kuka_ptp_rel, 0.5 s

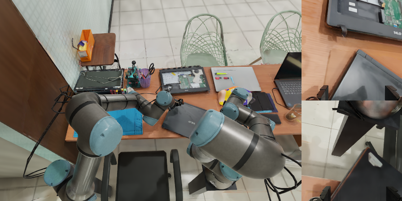R joints 51 -104 144 -110 -90 -50, 237 -422 51, -27 22 -94, -15 95 27, 87. L joints -135 -124 -103 -17 93 -231, 425 -188 53, 35 -28 -89, 7 -95 32, 87. Camera -165 -41 1070, 53 0 -85, -3 -100 -2

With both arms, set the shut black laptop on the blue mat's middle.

R: PTP_REL {A1 0.20, A2 2.79, A3 1.16, A4 -3.96, A5 0.07, A6 0.19}
R: GRIP(87.6)
L: PTP_REL {A1 -0.11, A2 -1.72, A3 -0.09, A4 1.80, A5 0.05, A6 -0.10}
L: GRIP(87.6)
